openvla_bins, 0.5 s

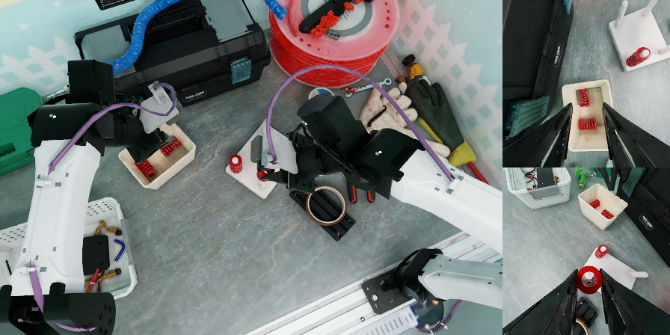R 32 5 630, -69 16 71, 4 -97 25, 30. L -185 -71 668, 34 -6 94, 58 80 -16, 41. Camera 753, 0 -32 -95

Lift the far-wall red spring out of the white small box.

127 129 122 123 124 127 0 123 126 158 124 98 122 116
